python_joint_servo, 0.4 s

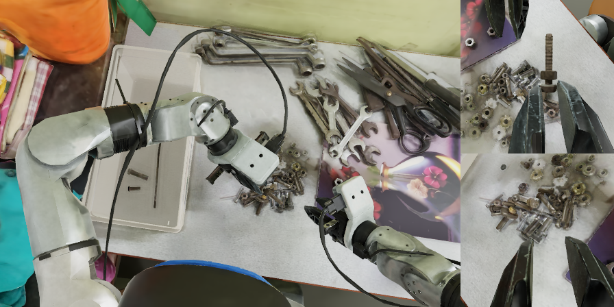R joints -42 -93 90 -29 81 -9 6, 202 -142 65, 43 59 -68, 57 -76 -31, 24. L joints -95 45 -99 1 -56 1 -55, 214 -36 122, -39 -60 -69, -84 54 1, 10. Camera 98 -2 722, 26 4 -96, 14 -99 0
right.servo_j([-0.730, -1.621, 1.569, -0.511, 1.420, -0.158, 0.111])
right.gripper.move(0.024)
left.servo_j([-1.650, 0.788, -1.731, 0.023, -0.974, 0.020, -0.968])
left.gripper.move(0.010)

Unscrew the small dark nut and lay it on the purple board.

right.servo_j([-0.355, -1.672, 1.442, -0.646, 1.310, -0.584, 0.232])
left.gripper.move(0.000)
